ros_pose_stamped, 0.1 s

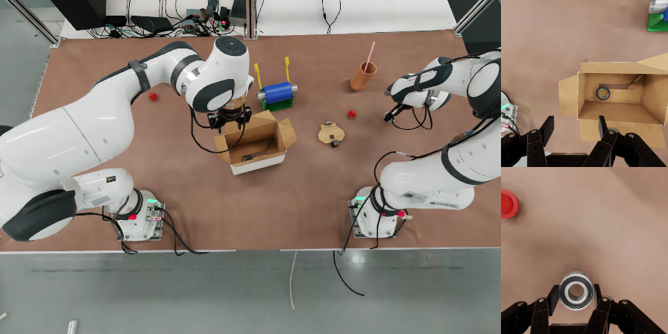R 415 -675 47, -1 1 -100, 60 -80 -2, 54. L 225 91 315, -6 11 -99, 25 -96 -12, 68. Camera -151 9 1051, 30 1 -95, -1 -100 -1
right_pose: {position: {x: 0.4148, y: -0.6745, z: 0.0467}, orientation: {x: -0.948, y: -0.318, z: 0.004, w: 0.007}}
right_gripper: {position: 0.0542}
left_pose: {position: {x: 0.2249, y: 0.0913, z: 0.3149}, orientation: {x: -0.990, y: -0.127, z: 0.023, w: 0.060}}
left_gripper: {position: 0.0684}

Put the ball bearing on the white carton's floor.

right_pose: {position: {x: 0.3958, y: -0.6480, z: 0.0791}, orientation: {x: -0.926, y: -0.378, z: 0.010, w: 0.005}}
right_gripper: {position: 0.0140}
left_pose: {position: {x: 0.2375, y: 0.1311, z: 0.3100}, orientation: {x: -0.990, y: -0.129, z: 0.007, w: 0.053}}
left_gripper: {position: 0.0687}
